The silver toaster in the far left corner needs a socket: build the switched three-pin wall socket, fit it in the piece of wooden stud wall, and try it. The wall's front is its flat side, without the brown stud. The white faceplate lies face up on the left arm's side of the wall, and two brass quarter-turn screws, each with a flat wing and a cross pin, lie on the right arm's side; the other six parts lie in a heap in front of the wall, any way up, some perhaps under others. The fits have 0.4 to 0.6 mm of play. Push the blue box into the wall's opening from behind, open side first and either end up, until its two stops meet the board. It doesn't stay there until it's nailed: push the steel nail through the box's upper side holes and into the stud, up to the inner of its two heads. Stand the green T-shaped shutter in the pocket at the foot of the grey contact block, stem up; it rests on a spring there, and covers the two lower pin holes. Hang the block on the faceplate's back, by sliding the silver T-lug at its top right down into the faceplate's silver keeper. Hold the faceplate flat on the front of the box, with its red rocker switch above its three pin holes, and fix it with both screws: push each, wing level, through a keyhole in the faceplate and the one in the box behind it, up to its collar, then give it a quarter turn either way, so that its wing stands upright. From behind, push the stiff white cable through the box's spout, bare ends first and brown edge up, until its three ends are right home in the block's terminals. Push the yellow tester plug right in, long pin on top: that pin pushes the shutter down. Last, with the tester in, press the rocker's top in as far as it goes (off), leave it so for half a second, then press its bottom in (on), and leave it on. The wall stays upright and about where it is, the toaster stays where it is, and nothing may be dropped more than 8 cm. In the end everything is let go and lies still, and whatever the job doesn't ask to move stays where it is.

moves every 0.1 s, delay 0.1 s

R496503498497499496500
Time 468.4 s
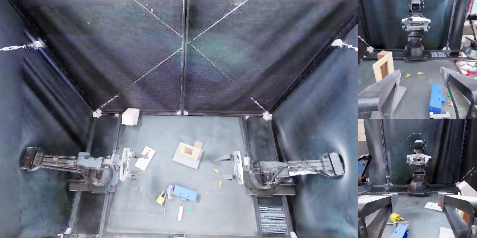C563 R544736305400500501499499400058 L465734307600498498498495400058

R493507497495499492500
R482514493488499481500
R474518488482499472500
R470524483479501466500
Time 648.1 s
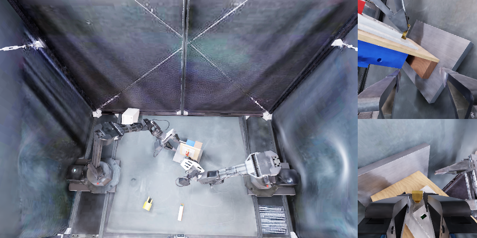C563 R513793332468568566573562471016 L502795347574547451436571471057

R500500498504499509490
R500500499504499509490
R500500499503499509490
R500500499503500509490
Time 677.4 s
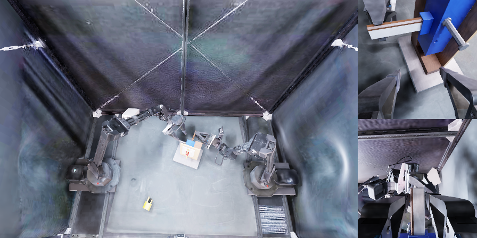C563 R526778367418499557503400502021 L508785361561553440438485423057

R499500497
R499499498
R498500498
R498499498
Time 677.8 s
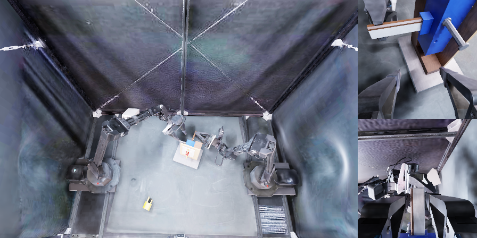C563 R526778366418499558503400502021 L508785361561553440438485423057

R498499498
R499499498
R499500498
R499500498
hold
R501500502
R501499502
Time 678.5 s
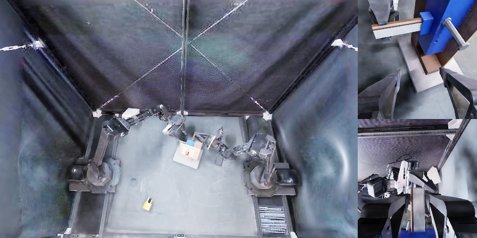C563 R525778365418499557503400501021 L508785361561553440438485423057

R501500502
R501500502
R501499502
R501500502
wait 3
R500500500
R500501499
R499500497
R498500496
R498500495
R497500493
R496500492
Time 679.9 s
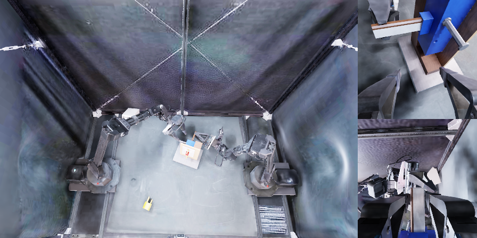C563 R525778365418499558503400502021 L508785361561553440438485423057

R496500491
R495499491
R495500491
R495500492
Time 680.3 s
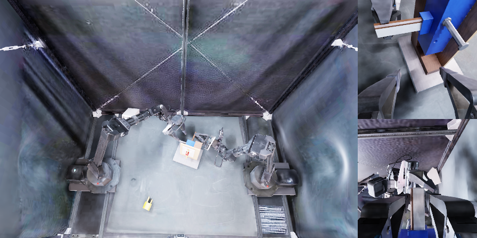C563 R525779365419499558503400502021 L508785361561553440438485423057

R495499491
R495500492
R495500492
R495499491501497500490
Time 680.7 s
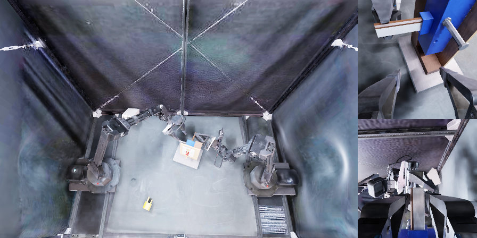C563 R525779364419499559503400502021 L508785361561553440438485423057

R495500491501497500490
R496499493
R495499493
R496499494
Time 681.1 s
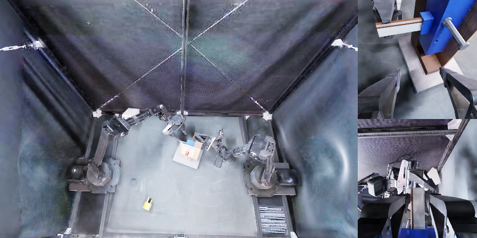C563 R525778364419498559503400501021 L508785361561553440438485423057

R497500495
R497500495
R498501496
R498501496
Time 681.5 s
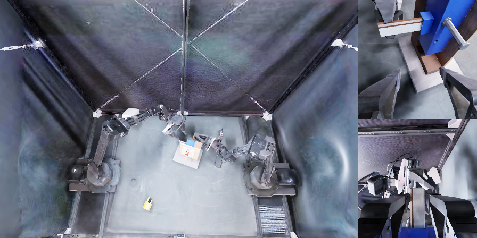C563 R525778363419498558503400501021 L508785361561553440438485423057

R497500497
R497500497
R498501496
R498500497
R498501497
R498500497
R498501497
R498500497
R499500498
R499500499
R500499502
R502499505
R504499509
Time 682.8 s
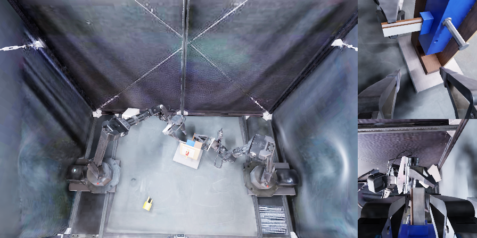C563 R524778362417498555503400501021 L508785361561553440438485423057

R508498516500504500490
R508498516500505500490
R508498516500505501490
R508498516500505501490
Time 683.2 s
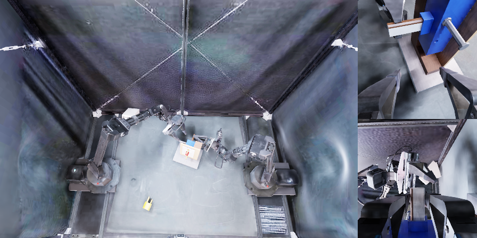C563 R523778361416498554503400501021 L508785361561553440438485423057

R508499515500505500490
R508498516500505500490
R508498515500505501490
R507498514500505501490
R506499512500504500490
R506499511500504500490
R503499506
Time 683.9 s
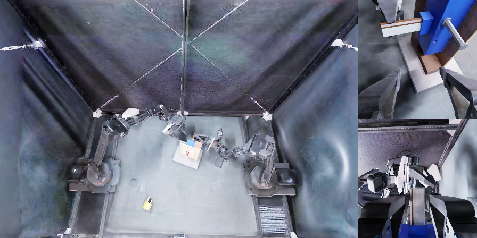C563 R525778363417498556503400501021 L508785361561553440438485423057

hold
R498499499
R499499498
hold
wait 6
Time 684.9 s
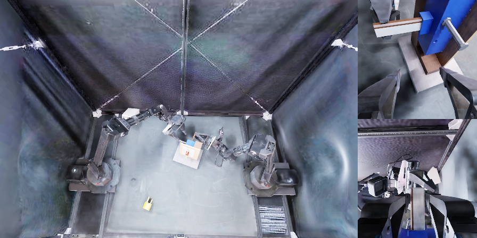C563 R525778365418498557503400501021 L508785361561553440438485423057

R499499499
R499500498
R498500497
R498500495
R497500494500498500490
R497501493
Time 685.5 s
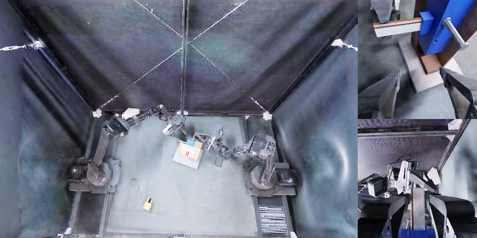C563 R525778365419498558503400501021 L508785361561553440438485423057

R496500492
R496500491
R496501490
R495500490
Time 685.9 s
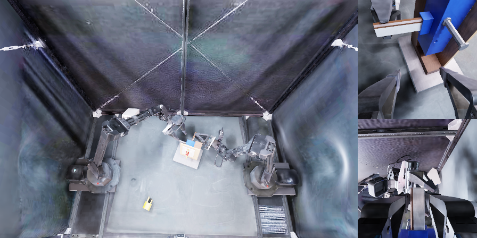C563 R525778365419498559503400501021 L508785361561553440438485423057

R495500491
R495500491500497500490
R495500490500497500490
R495500490500497500490
R495500491500497500490
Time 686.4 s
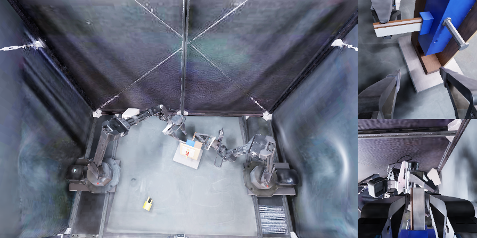C563 R525778365419498559503400501021 L508785361561553440438485423057

R496500491500497500490
R496500492
R497500493
R497500494
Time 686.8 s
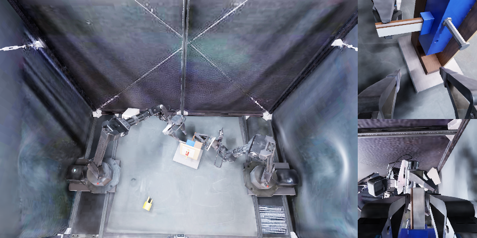C563 R525778364419498559502400501021 L508785361561553440438485423057

R497500495
R498500496
R499500497
hold
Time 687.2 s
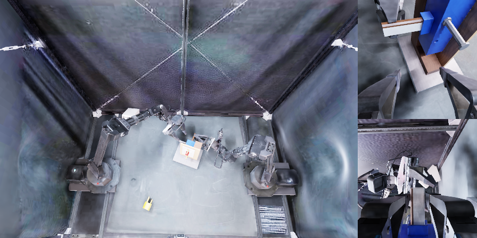C563 R524778362417498556502400501021 L508785361561553440438485423057

R504501507
R503500506
R503499506
R503500506
R503500505
R502500505
R502500504
R501500502
R501501500
R500500499
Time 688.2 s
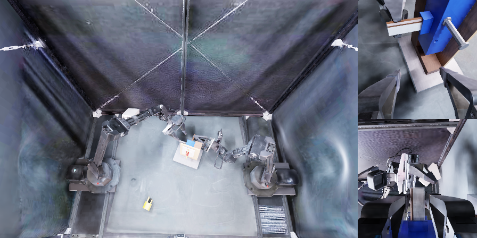C563 R524778361417498556503400501021 L508785361561553440438485423057

R500500498
R499500498
R499501497
R499500497
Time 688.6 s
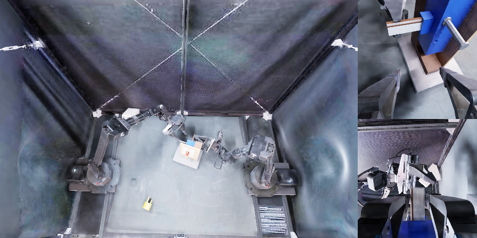C563 R524778361418498557503400501021 L508785361561553440438485423057

R499500497
R499500497
R499500497
R499500497
R499500497
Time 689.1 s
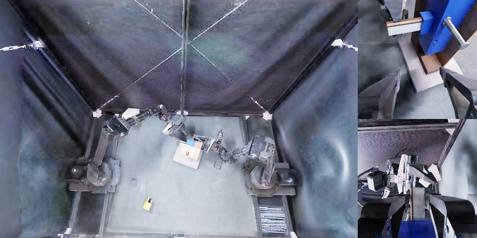C563 R524778361418498557503400501021 L508785361561553440438485423057

R499500497
R499500497
R498500498
R499501497
R499501498
R499501498
R499500498
R499500498
R499500498 L496502499500499501500
L493502498501498501500
L484502494503493502500
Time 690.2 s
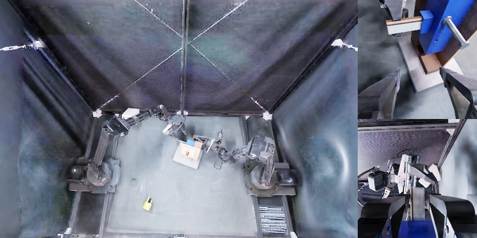C563 R524778361418498557503400501021 L508786360561553441438484423057

L477500491505489502500
L472499484507484502500
L469501478507481503500
L470504467508477505500
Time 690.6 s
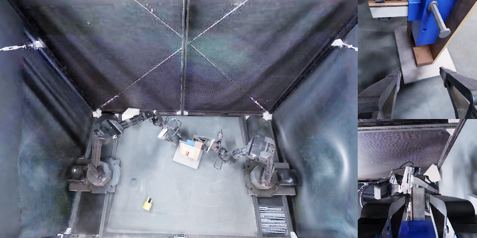C563 R524778361418498557503400501021 L500787356566558453450486414057

L473507458508474507500
L475510447508472508500
L474514440507471509500
L475513441506473508500
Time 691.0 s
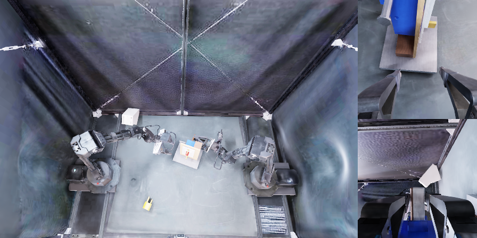C563 R524778361418498557503400501021 L493789343572566477476492403057

L476512446506475506500
L478510453505477504500
L479508455504478502500
L479508458504479501500
